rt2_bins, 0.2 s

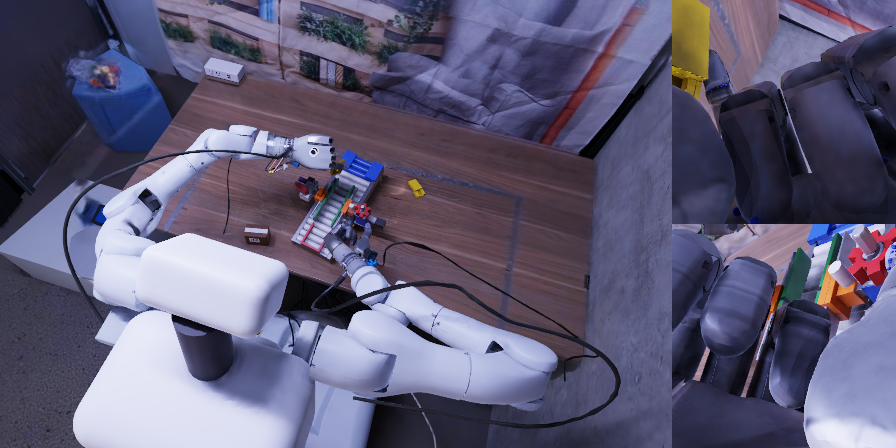R 450 -71 156, 100 0 -3, 1 -97 24, 55, tips -56 -132 241, -53 -200 242, -19 -136 143, 4 -133 146, 21 -137 140. L 599 36 188, 73 -21 -65, 19 -85 49, 23, tips -79 150 215, -80 184 216, -35 142 113, -14 142 110, 7 145 107. Camera -170 -242 1221, 48 18 -86, 34 -94 0

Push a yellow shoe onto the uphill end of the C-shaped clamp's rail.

0 132 129 130 147 149 129 126 129 126 128 129 130 128 128 128 128 128 128 128 128 128 128 128 128 128 128 128 128 255 128 128 128 128 128 128 128 128 128 128 128 128 128 128 128
